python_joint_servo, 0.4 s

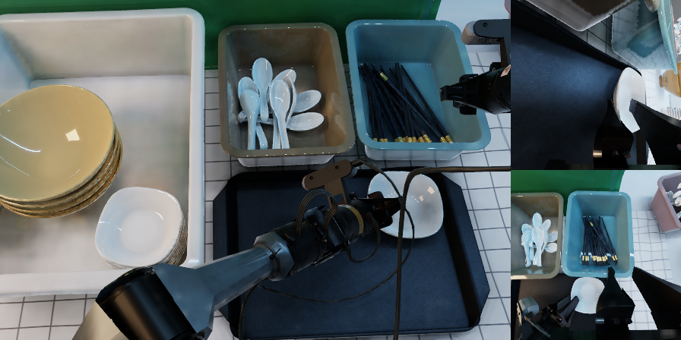R joints -8 101 -92 4 54 -4, 461 -327 202, 52 0 -85, -2 -100 -1, 34. L joints -54 132 -99 16 14 -78, 360 -195 39, 46 -55 -69, 1 -78 62, 32. Camera 13 20 790, 50 -3 -87, -5 -100 0
right.servo_j([-0.142, 1.763, -1.607, 0.063, 0.947, -0.077])
right.gripper.move(0.034)
left.servo_j([-0.944, 2.303, -1.729, 0.282, 0.252, -1.368])
left.gripper.move(0.032)

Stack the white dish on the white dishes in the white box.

left.servo_j([-0.941, 2.330, -1.748, 0.263, 0.275, -1.358])
